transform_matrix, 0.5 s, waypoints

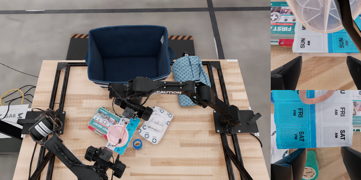R 16 37 115, -17 17 -97, 48 88 7, 44. L -169 127 103, 61 -28 -74, -46 -89 -4, 58. Camera -286 7 1015, 43 1 -90, 0 -100 -1
right matrix: -0.862 0.478 -0.168 0.016 0.452 0.875 0.170 0.037 0.228 0.071 -0.971 0.115; gripper: 0.044
left matrix: 0.646 -0.460 0.609 -0.169 -0.364 -0.887 -0.284 0.127 0.671 -0.038 -0.740 0.103; gripper: 0.058

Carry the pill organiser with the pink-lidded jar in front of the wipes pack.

right matrix: -0.866 0.463 -0.190 0.006 0.431 0.883 0.185 0.040 0.253 0.078 -0.964 0.116
left matrix: 0.633 -0.460 0.623 -0.164 -0.355 -0.887 -0.294 0.123 0.688 -0.035 -0.725 0.106
